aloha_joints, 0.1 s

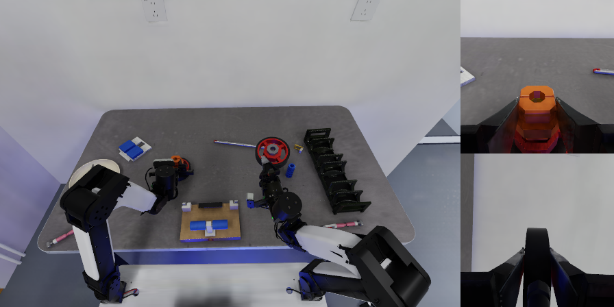R joints 35 69 14 65 21 -102, 323 -168 239, 97 20 14, -16 10 98, 24. L joints -26 111 39 54 -26 -8, 447 165 86, 96 2 -29, 2 -100 0, 38. Camera -126 -53 815, 64 -1 -76, -1 -100 0
[-0.452, 1.931, 0.684, 0.945, -0.460, -0.137, 0.43, 0.607, 1.206, 0.239, 1.142, 0.372, -1.774, 0.27]

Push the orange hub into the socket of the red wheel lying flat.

[-0.453, 1.942, 0.678, 0.965, -0.464, -0.133, 0.00, 0.607, 1.206, 0.239, 1.142, 0.372, -1.774, 0.00]
